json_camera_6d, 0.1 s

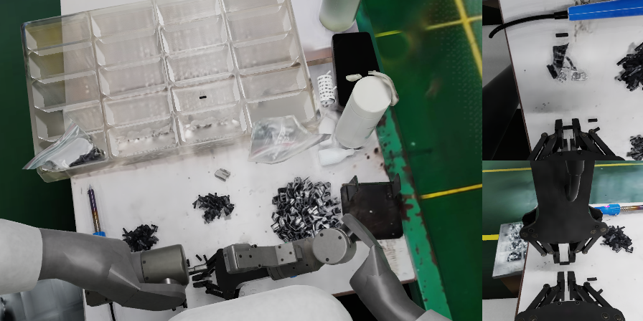R -77 215 1064, -91 28 31, -19 -94 28, 5. L -111 221 1061, 0 28 96, -20 -94 28, 13. Camera 1117, 0 -28 -96
{"right": {"position": [-0.077, 0.215, 1.064], "rotation": [-0.370, -0.194, -0.909, -0.192, -0.941, 0.279], "gripper": 0.005}, "left": {"position": [-0.111, 0.221, 1.061], "rotation": [-0.980, 0.191, -0.058, -0.199, -0.940, 0.277], "gripper": 0.013}}

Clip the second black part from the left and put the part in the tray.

{"right": {"position": [-0.079, 0.215, 1.062], "rotation": [-0.367, -0.194, -0.910, -0.193, -0.941, 0.278], "gripper": 0.000}, "left": {"position": [-0.111, 0.221, 1.061], "rotation": [-0.981, 0.188, -0.056, -0.196, -0.941, 0.277], "gripper": 0.000}}
